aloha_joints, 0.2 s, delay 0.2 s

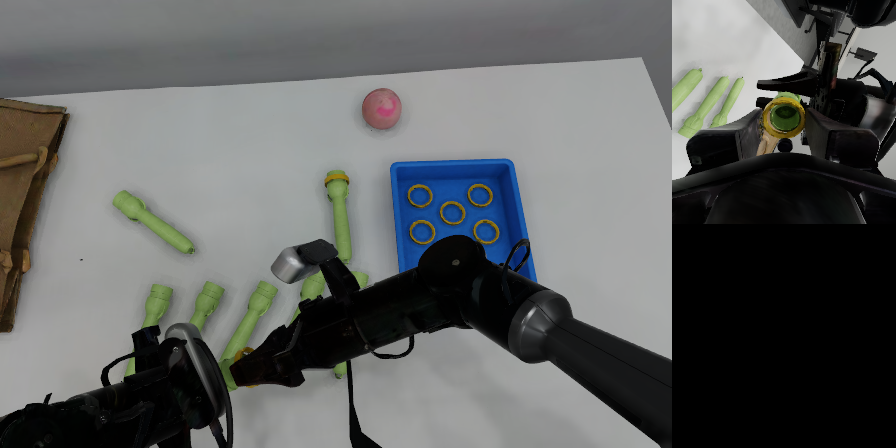R joints 29 114 -66 84 57 -52, 241 91 217, -19 88 -44, -40 34 85, 39. L joints -20 79 -33 -40 30 88, 232 145 165, 28 -45 -84, 94 30 16, 17. Camera 166 18 747, 38 -4 -92, -8 -100 0
[-0.352, 1.378, -0.569, -0.692, 0.521, 1.529, 0.17, 0.506, 1.985, -1.151, 1.466, 1.002, -0.915, 0.40]

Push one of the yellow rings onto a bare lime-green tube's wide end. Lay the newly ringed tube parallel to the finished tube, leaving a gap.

[-0.345, 1.382, -0.572, -0.699, 0.531, 1.544, 0.00, 0.531, 2.008, -1.174, 1.488, 0.984, -0.919, 0.00]
